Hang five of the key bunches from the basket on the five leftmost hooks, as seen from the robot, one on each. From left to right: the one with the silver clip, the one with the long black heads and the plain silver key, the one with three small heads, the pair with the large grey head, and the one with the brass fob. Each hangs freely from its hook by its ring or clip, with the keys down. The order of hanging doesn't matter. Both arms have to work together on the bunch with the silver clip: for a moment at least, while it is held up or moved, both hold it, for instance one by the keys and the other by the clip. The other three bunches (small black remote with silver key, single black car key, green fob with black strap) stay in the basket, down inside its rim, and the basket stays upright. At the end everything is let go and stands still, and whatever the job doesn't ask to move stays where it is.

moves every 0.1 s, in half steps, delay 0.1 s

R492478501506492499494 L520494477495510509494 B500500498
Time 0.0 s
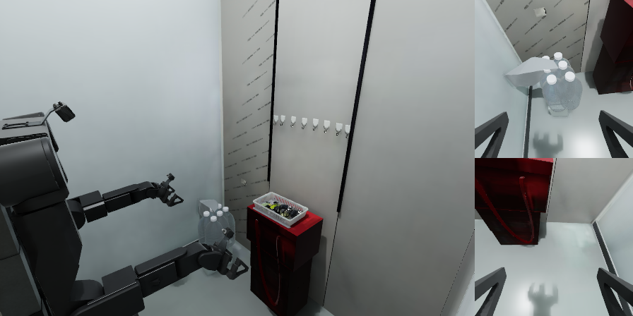C520 R508664421572556541557485420099e417637347 L429657531563552558561513422099e331637465

R486450502512486494494 L533494457491520518494
R495450491509492492500 L534476468497518510500
R493452487508492493494 L536468472498516509494
R482446497512486494494 L538478461492520517494
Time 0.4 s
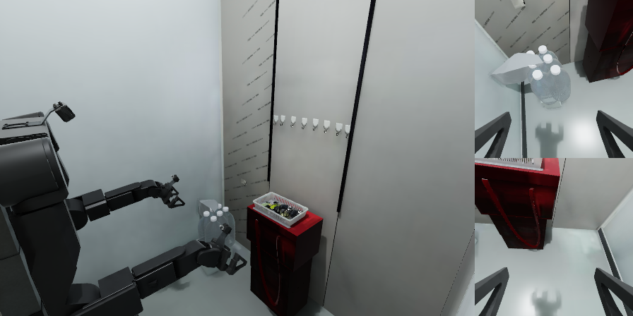C520 R505657423569552551564490424090e416636344 L434657522563563546548515414091e334636468

R489454491509490492500 L535478471495516509500
R493452490509490492493 L538470474497516508494
R485446493512486494493 L539480456492522517494
R490454490508492493500 L534478468495516509500
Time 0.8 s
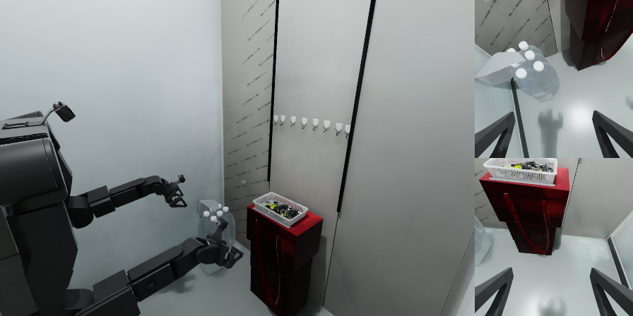C520 R502648423564546561571494430080e417635339 L441655513560573532533514407082e339635472

R490454490508492493494 L538478471495516509494
R482446497512486494494 L541488450489522517494
R489456491508490493500 L539486462493516510500
R490454490508490493494 L540488465493514512494
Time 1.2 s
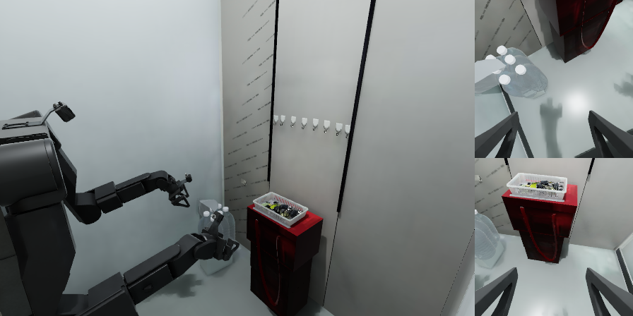C520 R500640423561540568576495435074e417634335 L449649506559577522519513403076e347633475

R481448495512486494494 L535500454490520523493
R489456491506490492500 L538494464493516512500
R489454491508490493494 L541488463491516511494
R482446497512486494493 L535500451489522521494
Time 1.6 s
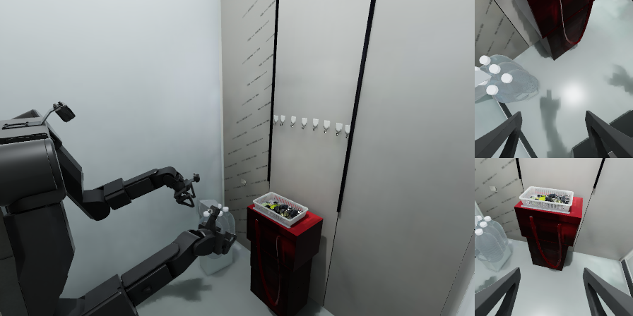C520 R497632423555535576582499442065e419632331 L455648497551585510505509400067e357630478

R488456493508492493500 L537496465492516514500
R488456493508490493493 L541490463492516514494
R480448497512486494494 L535498454489520521494e557464524
R489456491508492493500 L535496464492514514500e546466525
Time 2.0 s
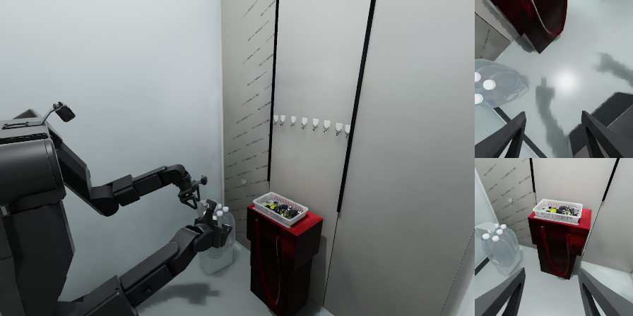C520 R494623423548528583586500450054e421631328 L462646488541591496489501401058e367625480

R488454493509490495493 L534494468497516518494
R480448497512484494493 L533500454490522523494
R489456494508490493500 L535496461492516514500
R491456495508492493494 L535494464493514515494e550452526
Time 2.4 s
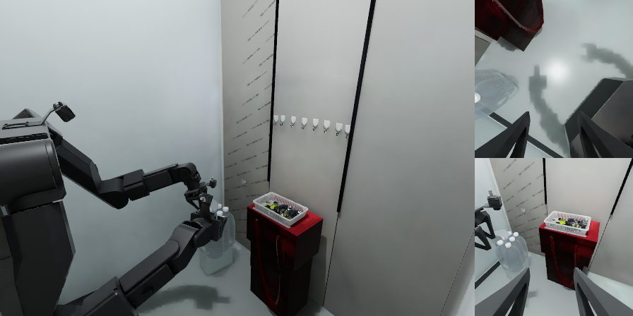C520 R491615423542521588590501457047e423628325 L470643480532594488477496403052e378617484

R486452499510488493494 L525504464493516520494e551444532
R488450496510490493500 L524502485503516520500
R498464496506496495500 L513504493496506512500
R496468499505496494494 L512506484496506512494
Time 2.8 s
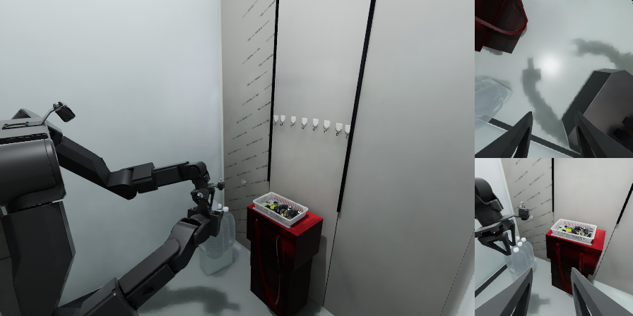C520 R489610422537517591593502462041e424627322 L475642474521596482467490406046e387608487

R493466502506494495494 L513504477494508511494e529458518
R496462502508494493500 L516498489500508510500e532454517
R497464500508496493500 L511498499504506508500
R498468499506496495500 L508506496498502509500
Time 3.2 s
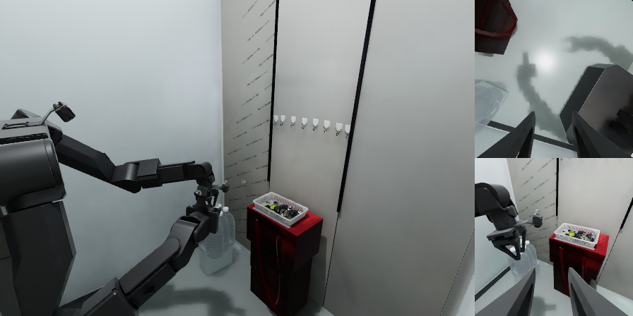C520 R487607423534514593594502466035e425626322 L478641471515596478462486409040e392602489

R498470499505496494500 L508506486497504508500e521468509
R500472500505496494500 L510500487497504508500e523458513
R497470500506496495500 L508498506505504506500
R498474499504498495500 L502504507
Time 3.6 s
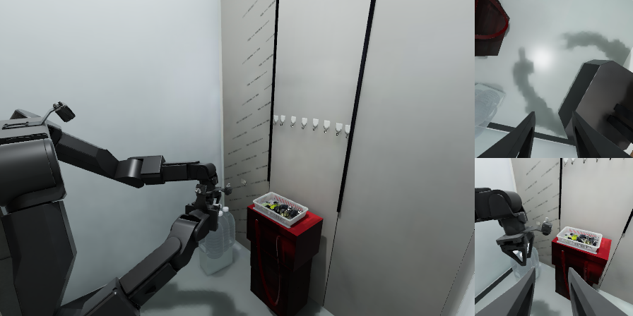C520 R487604423531512594595502469035e426626321 L480641467510597476458482411040e396597490

R500478500 L500506503
R500478500 Le507484508
R502480501 Le507484508
R500482500 L497502513505500504500
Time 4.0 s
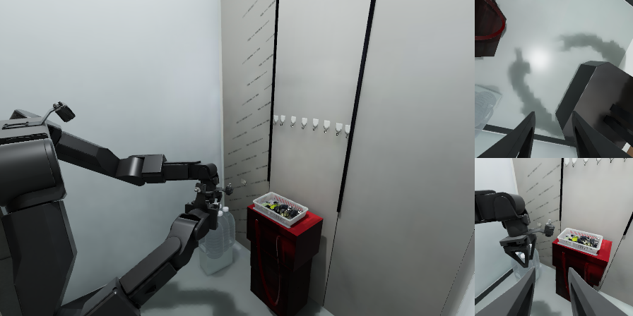C520 R486604423531511595595502469035e427625321 L480641465510596474458480412040e397595490

R500482500 L498504516
R501486498 L499502512
R503492500 L500500507
hold
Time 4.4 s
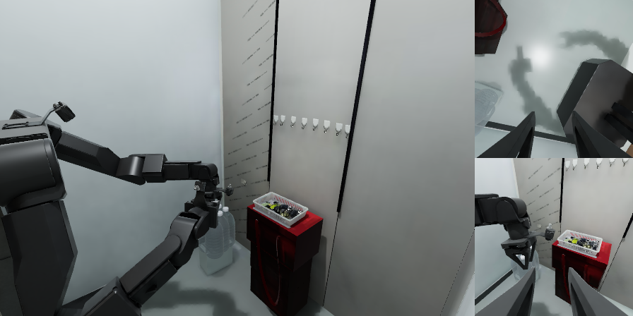C520 R487602423530510595595500469035e427625321 L480642467509597475459481411040e397594491

hold
hold
B505499500
B510499500
B514498500
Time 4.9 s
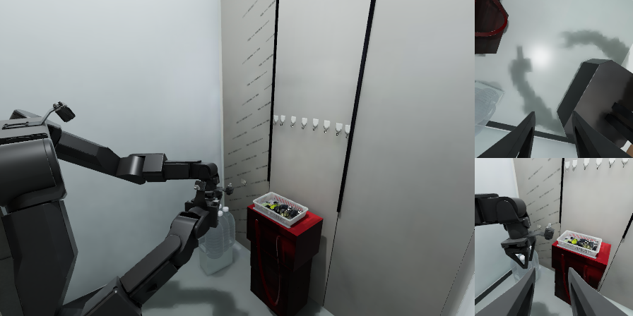C520 R487601423530510595595500469035e428625322 L480642467509597475459481411040e398593492

B518498500
B520497500
B520497500
B520497500
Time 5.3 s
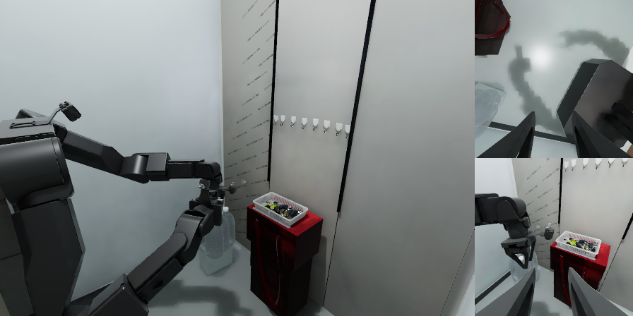C520 R491601425530510595595500469035e431625324 L484642470509596475459481411040e401593494

B520497500
B520496500
B520496500
B520496500
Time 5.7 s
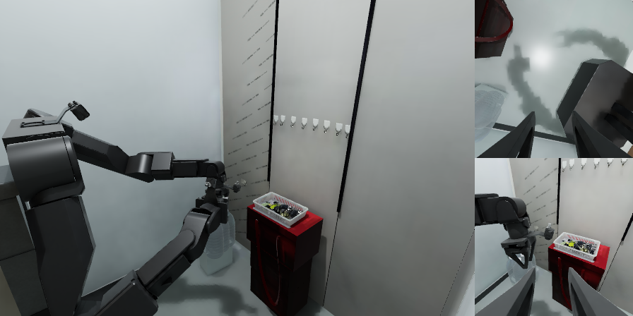C520 R495601428530510595595500469035e436625326 L488642472509596475459481411040e406593496

B520496500
B520497500
B520497500
B520497500
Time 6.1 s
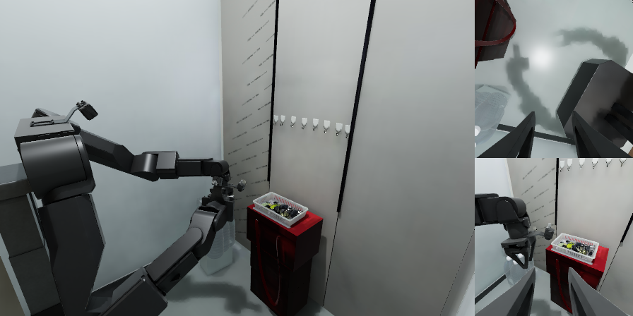C520 R499601430530510595595500469035e440625329 L492642475509596475459481411040e410593499

B520497500
B520496500
B520496500
B520496500
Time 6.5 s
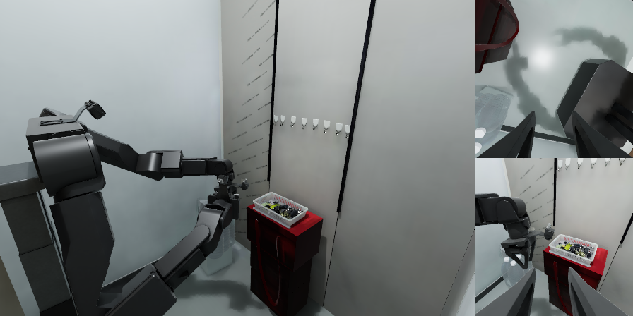C520 R503601433531510595595500469035e444625332 L496642477509596475459481411040e414593502

B520496500
B520497500
B520497500
B520497500
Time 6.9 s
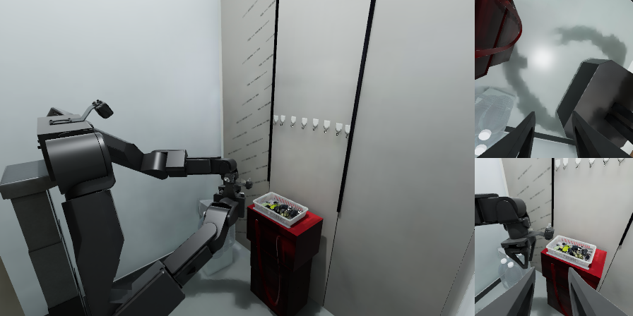C520 R507601435531510595595500469035e448625334 L500642480509596475459481411040e418593504

B520497500
B520496500
B520496500
B520496500
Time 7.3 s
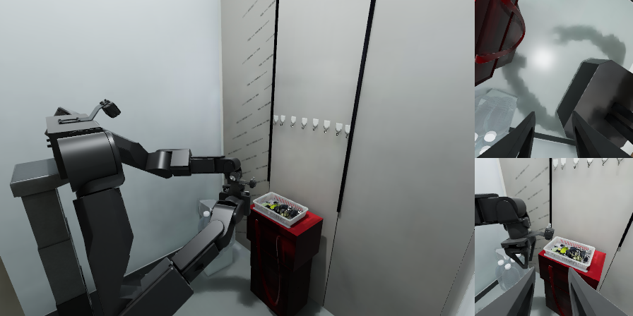C520 R512601438531510595595500469035e453625337 L505642483509596475459481411040e423593507

B520496500
B520497500
B520497500
B520497500
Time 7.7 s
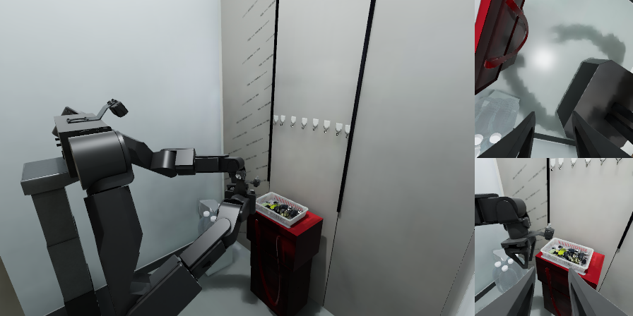C520 R516601441531510595595500469035e457625339 L509642485509596475459481411040e427593509

B520497500
B520496500
B520496500
B520496500
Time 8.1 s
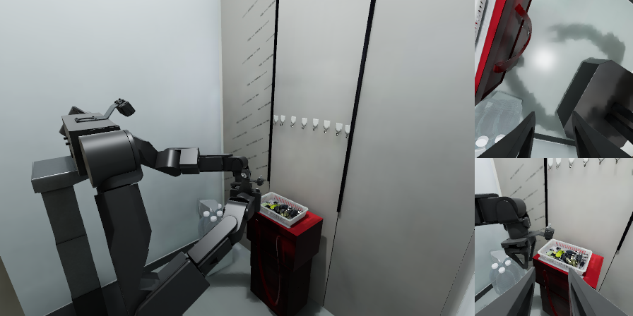C520 R520601443531510595595500469035e461625342 L514642488509596475459481411040e431593512

B520496500
B520497500
B520497500
B520497500
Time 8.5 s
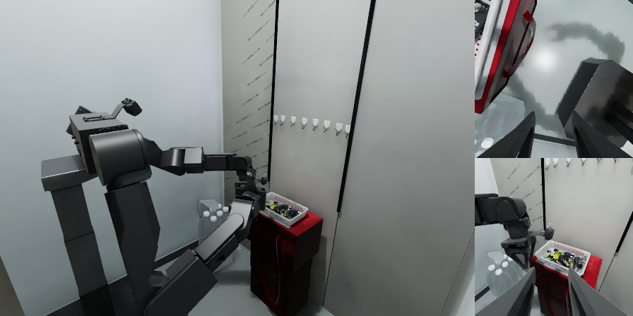C520 R525601446531510595595500469035e465625344 L518642490509596475459481411040e436593514

B520496500
B520496500
B520496500
B520497500
